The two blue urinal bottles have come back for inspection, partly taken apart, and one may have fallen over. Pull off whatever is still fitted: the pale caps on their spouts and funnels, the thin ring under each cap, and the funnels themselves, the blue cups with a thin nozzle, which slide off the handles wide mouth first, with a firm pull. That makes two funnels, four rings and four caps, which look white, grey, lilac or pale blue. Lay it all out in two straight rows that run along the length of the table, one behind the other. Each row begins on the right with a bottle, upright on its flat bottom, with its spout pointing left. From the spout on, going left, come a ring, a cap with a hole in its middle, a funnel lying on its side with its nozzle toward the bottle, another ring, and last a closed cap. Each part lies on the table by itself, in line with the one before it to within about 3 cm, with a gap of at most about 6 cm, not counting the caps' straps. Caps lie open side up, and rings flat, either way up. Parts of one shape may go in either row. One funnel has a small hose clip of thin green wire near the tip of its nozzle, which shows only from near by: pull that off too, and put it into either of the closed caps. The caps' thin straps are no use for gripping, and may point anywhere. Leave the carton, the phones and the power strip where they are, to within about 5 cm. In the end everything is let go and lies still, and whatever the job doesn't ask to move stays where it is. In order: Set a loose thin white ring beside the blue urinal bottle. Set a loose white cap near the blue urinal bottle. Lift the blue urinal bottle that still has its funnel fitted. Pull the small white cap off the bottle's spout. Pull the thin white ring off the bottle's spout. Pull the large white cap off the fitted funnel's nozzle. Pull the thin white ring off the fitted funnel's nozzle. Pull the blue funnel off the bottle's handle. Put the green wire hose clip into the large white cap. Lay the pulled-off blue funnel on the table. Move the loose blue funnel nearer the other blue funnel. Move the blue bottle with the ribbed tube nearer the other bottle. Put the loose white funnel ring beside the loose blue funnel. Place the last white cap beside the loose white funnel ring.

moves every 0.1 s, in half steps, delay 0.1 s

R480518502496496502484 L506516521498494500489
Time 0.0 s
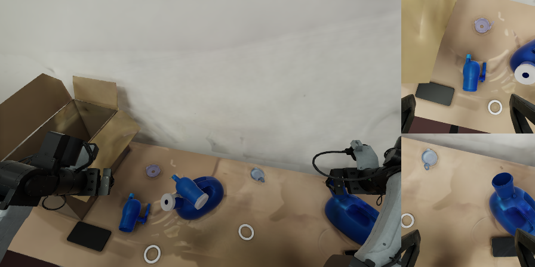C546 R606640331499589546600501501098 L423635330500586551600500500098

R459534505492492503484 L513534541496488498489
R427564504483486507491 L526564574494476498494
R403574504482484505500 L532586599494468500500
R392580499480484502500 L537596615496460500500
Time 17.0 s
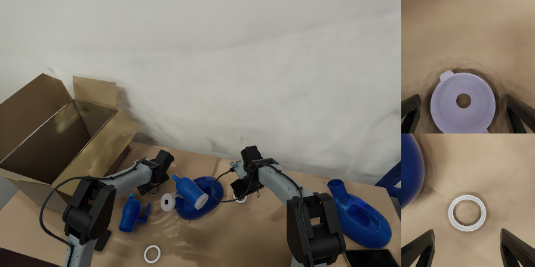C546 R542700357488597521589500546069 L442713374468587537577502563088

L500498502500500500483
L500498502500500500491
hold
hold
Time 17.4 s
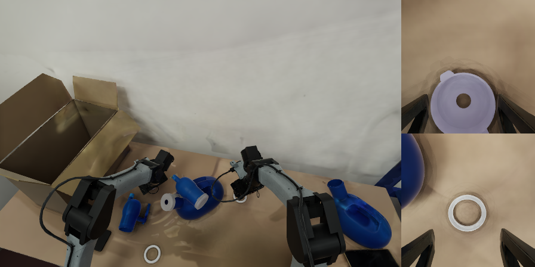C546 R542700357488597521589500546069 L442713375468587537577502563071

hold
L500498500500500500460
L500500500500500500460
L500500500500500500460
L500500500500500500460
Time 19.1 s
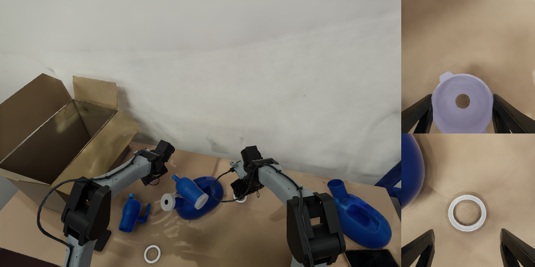C546 R542700357488597521589500546069 L447696380471585543579495562062

L592316499533520489490
L594324481531520488490
L591330469529520486490
L594334455529520484490
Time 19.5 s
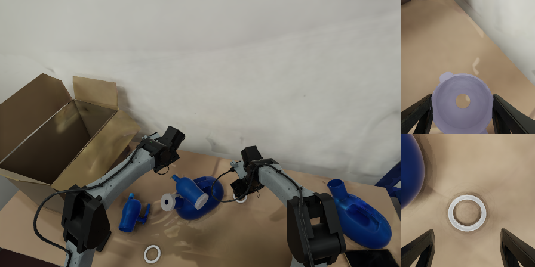C546 R542700357488597521589500546069 L464672381484579559584480550062

L595336443527522482490
L596342429526522478490
L597346419526522474490
L596358405522524472490
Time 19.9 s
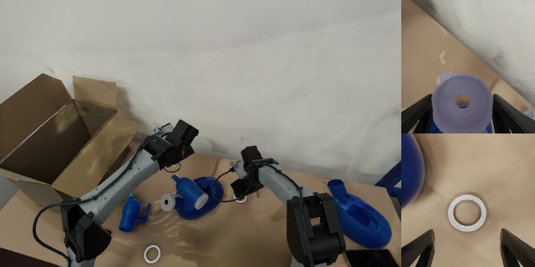C546 R542700357488597521589500546069 L482652373500573569588467535062

L596366397518526469490
L599380385513528467490
L600390377509528467490
L599416367503528468490
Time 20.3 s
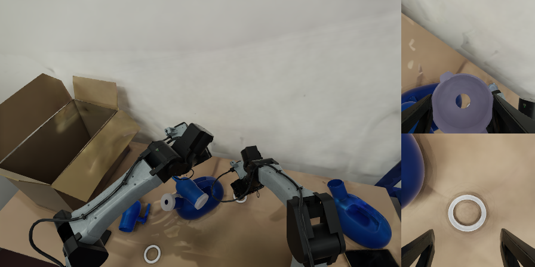C546 R542700357488597521589500546069 L500638357520567572587455518062

L599436361496528470490
L589472367490524477490
L580496378487520483490
L566538395483512493490
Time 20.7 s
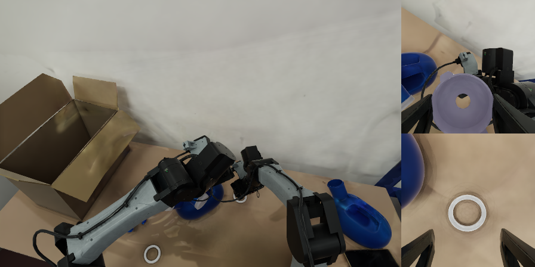C546 R542700357488597521589500546069 L515635339535567566585448508062

L557574410480508502490
L542624429477500516490
L532660444476496528490
L513682461479490536490
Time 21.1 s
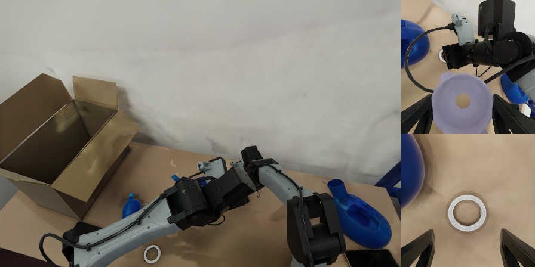C546 R542700357488597521589500546069 L523645325536573558587451508062

L494686473481486541490
L469676486487482541490
L456664495491480541490
L440656499495480544490
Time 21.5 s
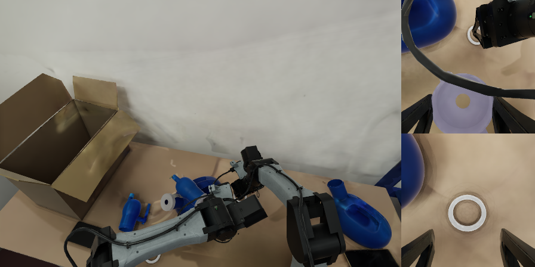C546 R542700357488597521589500546069 L523675321516585550595473516062

L429652504496480546490
L431634505501482540490
L441614505501484532490
L459590507505488518490
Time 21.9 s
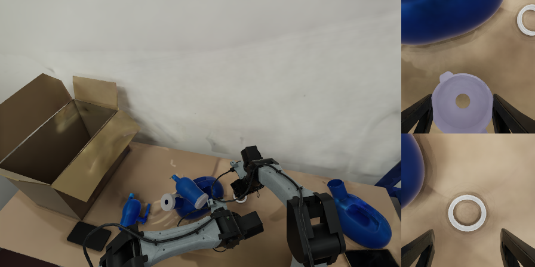C546 R542700357488597521589500546069 L515699320493589546597496524062

L475576510507492509490
L485558509508494505490
L491546507508496503490
L494528506506496502490
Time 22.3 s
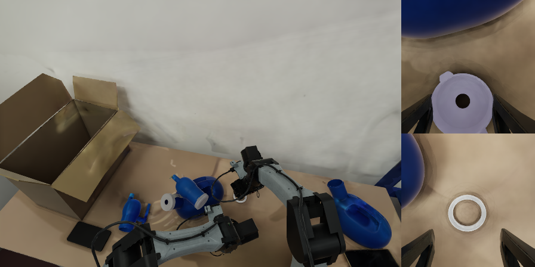C546 R542700357488597521589500546069 L512710321487588545596501526062

L488516503506496502490
L486508503506496504514
L484508501504498504514
L484508501504498504513
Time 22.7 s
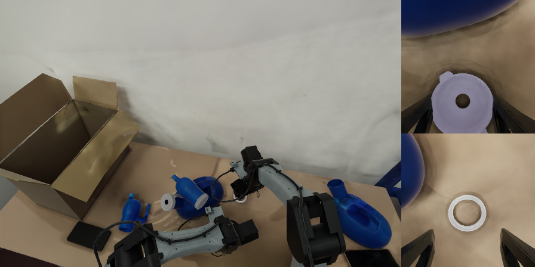C546 R542700357488597521589500546069 L513712321488588547596499527068

L482508501504498506500
L488502501
L494496502
L494498500
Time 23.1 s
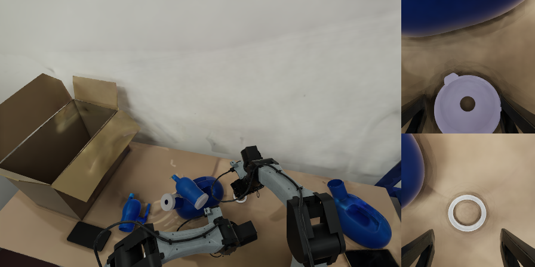C546 R542700357488597521589500546069 L511713322486587548596500528074

L496498500
L496498498
hold
L498496498
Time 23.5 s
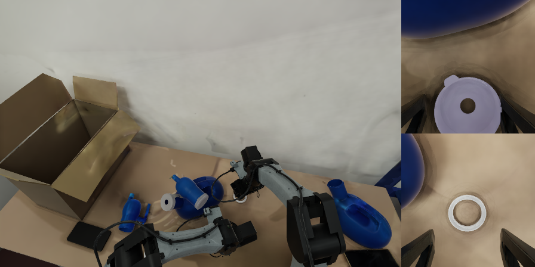C546 R542700357488597521589500546069 L510713322485587548596501528074

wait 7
L502496498
L502496500
hold
hold
L504496500
L502498500
L502496500
L502498500
L502498500
hold
L502498500
hold
hold
R490484503498512506493 L502474494
R477468506493526509493 L503452490
R457442511486546519500 L490438477498502506500
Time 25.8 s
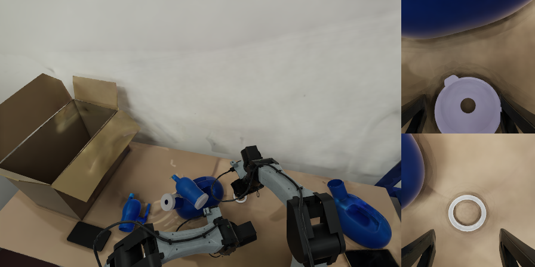C546 R542699358488597522590502543063 L509712321484587547596502528075

R441428507480564525500 L478430468497504512500
R428428494472576528500 L446442444496510528500
R425436482464582529500 L416456425495514542500
R428448474458588527500 L394462417496520552500
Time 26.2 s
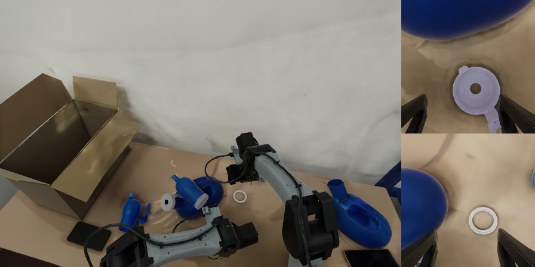C546 R532685364482596522598516513063 L505702314480586547597510523075

R432454471454590526500 L384462417498524556500
R434462467452592524500 L407446426503526542500
R436468467452592522500 L431428436508528531500
R436478467450592518500 L474406444513528509500
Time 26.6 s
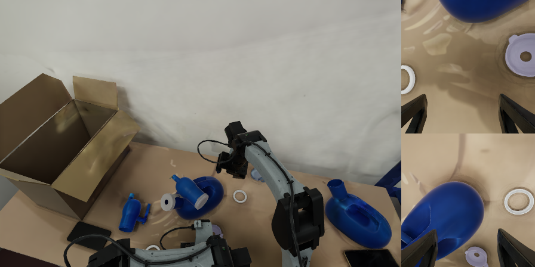C546 R522677364476596516593527475063 L492696302470582549595528512075

R436484469451592516500 L502396446515530493500
R438494469449590514500 L538392447512526469500
R442500469449588512500 L566390447510522451500
R454506472457574507500 L586414457504516444500
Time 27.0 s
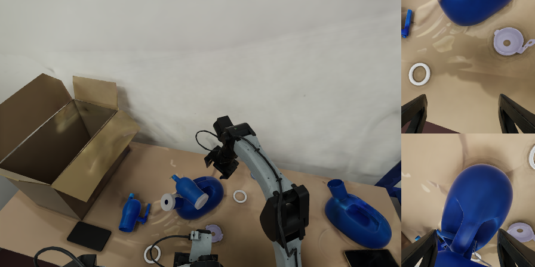C546 R511674364471595509571528435063 L493680292485581557598518499075

R464508473462560503500 L599440464499510440500
R480508474474538500500 L590486475492506451500
R491506481482524499500 L582520480487504459500
R499506482488512497500 L565546485484504471500
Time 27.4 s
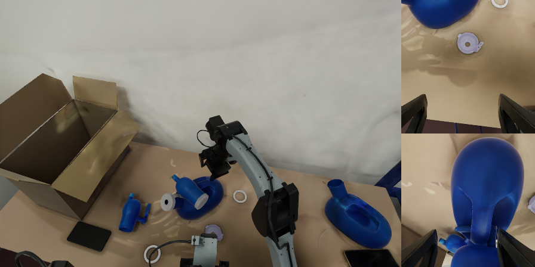C546 R506674362469595503548519414063 L506671286513582556599489493075

R501506484490506497500 L549562488484502479500
R501506486492504497500 L539544491487502485500
R501506486494502498500 L531524494491502489500
R501504488 L526510498495502492500
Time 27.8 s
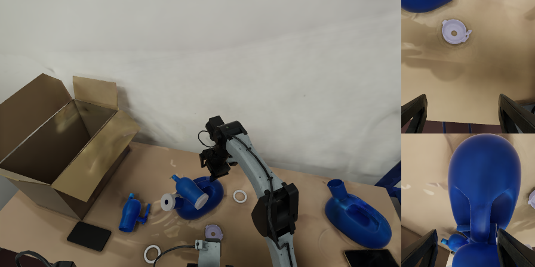C546 R506674361469595502545517413063 L510677284519583552598482493075

R501504490 L518510499496502496500
R501504492 L514510501
R500504494 L512512501
L510512501
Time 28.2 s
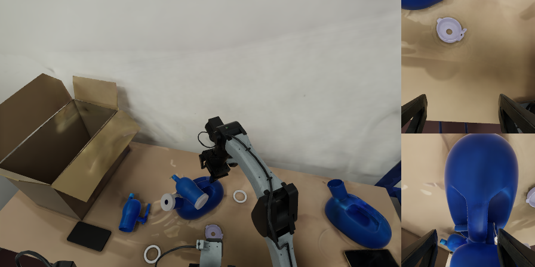C546 R506675360469595500546515412063 L511677284521584551598480492075

L508510501
R500496502 L504510500
R500496502 L502510500
R500496502 L502510500
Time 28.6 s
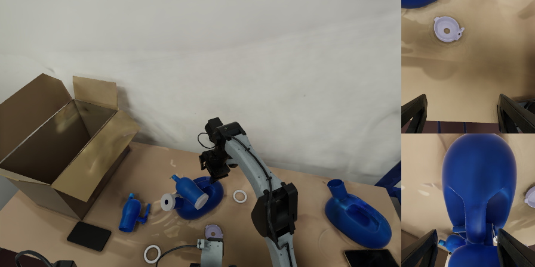C546 R506675360470595500546514412063 L512677284522584550598479492075

R500496502 L500508500
R500496502
R500496502
R500496502
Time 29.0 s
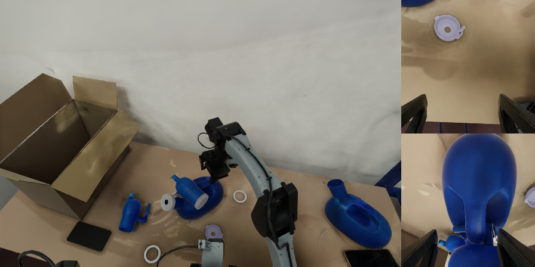C546 R506675360470595500546515412063 L512679284521584550598481492075

R500496500
R500496502
R500496502
R500496502
R500496500
R500496500
R500496500
R500496502
R500496500
hold
R494514504498494498500
R490534505494488494500
R484552505493484491500
R482578501487482489500
R489590493483488487500
R494582494485492487500
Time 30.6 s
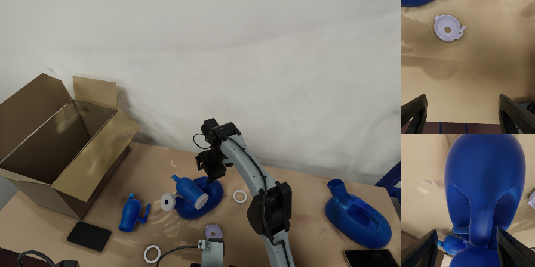C546 R502681360471596496551512415063 L512679284521584550598481492075

R498562496489494489500
R500556496489496491500
R504552498489496491477
R504546498491496491477
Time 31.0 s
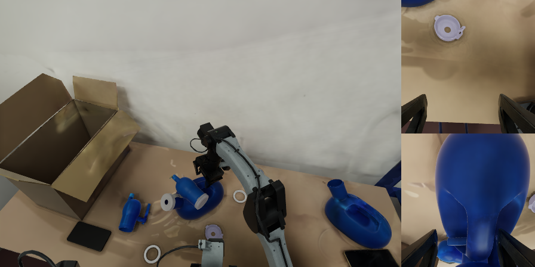C546 R501684360473596493552508415052 L512679284521584550598481492075

R504538500492498493488
R504530502494498496500
R504528502496498496500
R502528502496498496500
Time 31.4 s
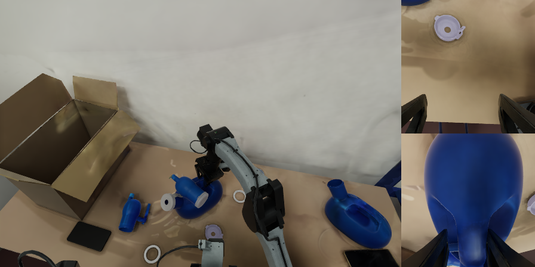C546 R501686360474596491553507415041 L512679284521584550598481492075

R502526502496498496500
R502522500
R502512500498498498460
R502500502500498500460
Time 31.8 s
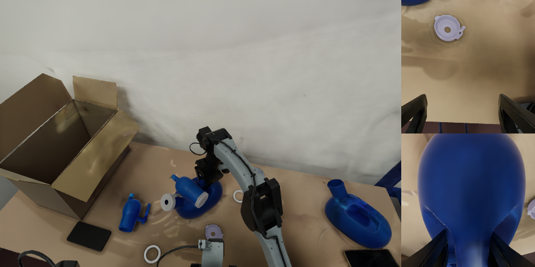C546 R502690360476596489554504416031 L512679284521584550598481492075

R500498500500500500470
R500496498500500500470
R500498498500500500470
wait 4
R507474491502500502490
R511452483506500504490
R526426478513502511490
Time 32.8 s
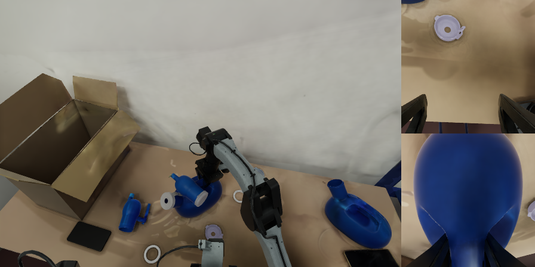C546 R502690360476597490554504416031 L512679284521584550598481492075

R538400475521502520490
R551388486537502537490
R564388505552504550490
R577404510567502561490
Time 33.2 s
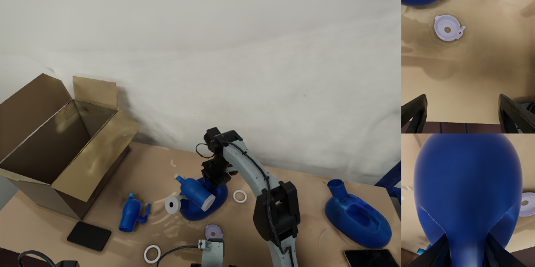C546 R512681352470595497552514416031 L512679284521584550598481492075

R579414514579498564490
R573420510593490562490
R569416511604486556490
R563410511615482545490 L501482518487500493513
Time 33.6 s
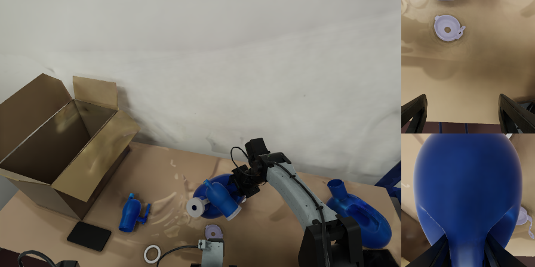C546 R529677347453586521542543420031 L512679284521584550598481492075

R564404507620480536490 L501466536473502488513
R558402505621476524490 L503440562452510472507
R554400498619476513490 L510420575439520459500
R536404501606476504490 L520416576441534439500
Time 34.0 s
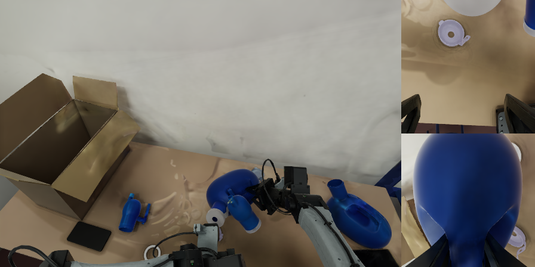C546 R545674342443559557534580450031 L508674296525590536596473500087

R522408500593476497490 L531420569446546427500
R504416506570478498490 L532446557462556421500
R493426508552480498490 L532466553475560416500
R487436507540484501490 L530482532490556425500
